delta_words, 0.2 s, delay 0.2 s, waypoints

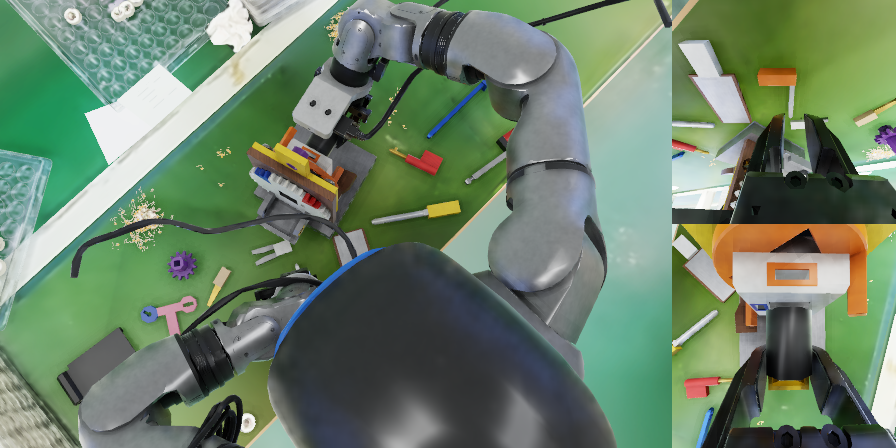R -11 669 252, -26 87 -42, -86 -2 50, 33. L -50 713 51, -8 97 24, -96 -1 -27, 18. Camera 765, 0 98 19, 100 0 0

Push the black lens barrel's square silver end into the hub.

R left 2 near 3 tipaway 0 close 33 L right 1 tipaway 0 close 1
